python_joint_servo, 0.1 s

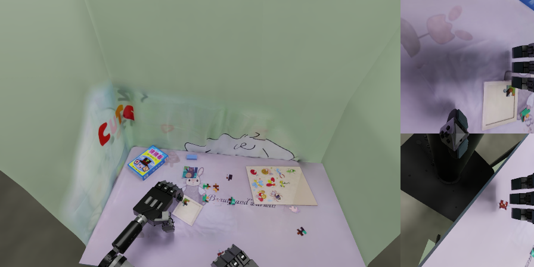R joints 46 -98 -85 -81 -36 -41 11, 100 -109 69, -18 -1 -98, -98 5 18, 114, tips -112 -42 144, -160 -172 129, -134 -193 130, -109 -213 122. L joints -61 -98 -95 83 -146 -25 -16, 372 125 35, -19 -3 -98, 96 19 -19, 114, tips -109 42 144, -160 172 128, -134 194 125, -108 213 119. Torso joints 100. Base. Camera 44 0 885, 71 0 -71, 0 -100 1
right.servo_j([0.807, -1.716, -1.489, -1.407, -0.628, -0.723, 0.198])
right.gripper.move(0.114)
right.move_thumb(-0.112, -0.042, 0.144)
right.move_index(-0.160, -0.172, 0.129)
right.move_middle(-0.134, -0.193, 0.130)
right.move_ring(-0.109, -0.213, 0.122)
left.servo_j([-1.067, -1.702, -1.663, 1.441, -2.554, -0.436, -0.280])
left.gripper.move(0.114)
left.move_thumb(-0.109, 0.042, 0.144)
left.move_index(-0.160, 0.172, 0.128)
left.move_middle(-0.134, 0.194, 0.125)
left.move_ring(-0.108, 0.213, 0.119)
torso.move(0.100)
base.move(0.000, 0.000, 0.000)

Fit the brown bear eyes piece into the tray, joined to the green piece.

right.servo_j([0.807, -1.715, -1.489, -1.402, -0.624, -0.723, 0.192])
right.move_thumb(-0.111, -0.042, 0.144)
left.move_index(-0.159, 0.172, 0.128)
left.move_middle(-0.134, 0.193, 0.124)
